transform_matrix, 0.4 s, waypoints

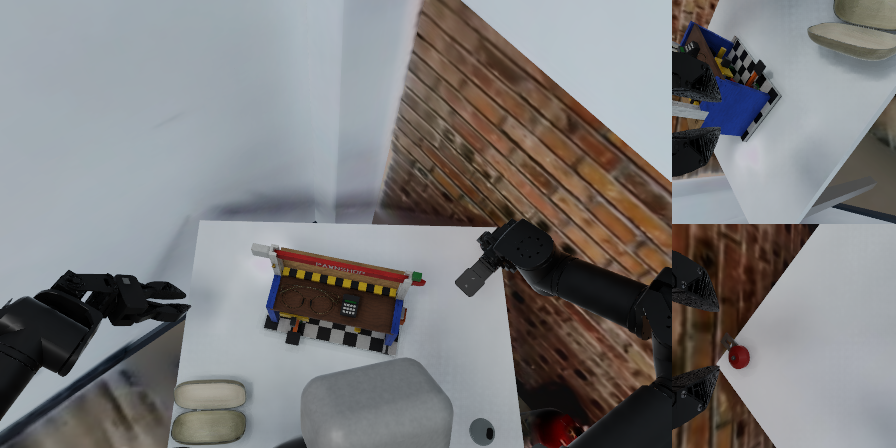R 513 -360 118, 28 -24 -93, 71 70 3, 55. L 350 350 225, 21 -56 -80, 84 52 -15, 24. Camera 75 47 1248, 41 -1 -91, 1 -100 2
right matrix: -0.646 0.712 0.275 0.513 0.673 0.701 -0.235 -0.360 -0.361 0.033 -0.932 0.118; gripper: 0.055
left matrix: -0.500 0.840 0.208 0.350 0.642 0.521 -0.562 0.350 -0.581 -0.148 -0.801 0.225; gripper: 0.024

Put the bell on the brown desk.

right matrix: -0.298 0.948 0.116 0.555 0.906 0.319 -0.278 -0.361 -0.301 0.022 -0.953 0.088; gripper: 0.056
left matrix: -0.500 0.841 0.208 0.351 0.642 0.521 -0.562 0.350 -0.581 -0.147 -0.800 0.225; gripper: 0.026
